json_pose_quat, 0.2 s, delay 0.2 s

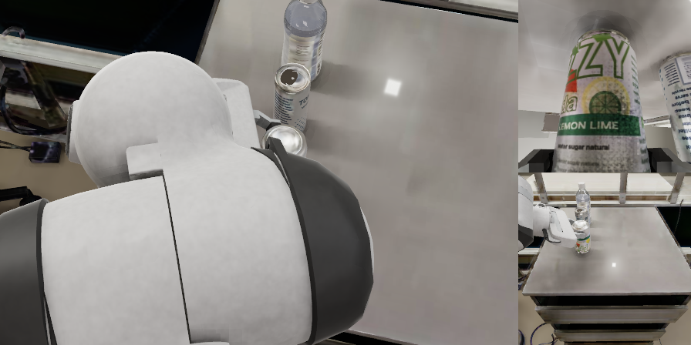R 575 76 112, 31 -85 -43, 94 35 -2, 64. Camera 132 18 907, 45 9 -89, 19 -98 0
{"arm": {"position": [0.575, 0.076, 0.112], "rotation": [0.436, 0.478, 0.696, -0.311], "gripper": 0.064}}

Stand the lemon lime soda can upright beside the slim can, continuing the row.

{"arm": {"position": [0.577, 0.078, 0.096], "rotation": [0.442, 0.482, 0.691, -0.308], "gripper": 0.062}}
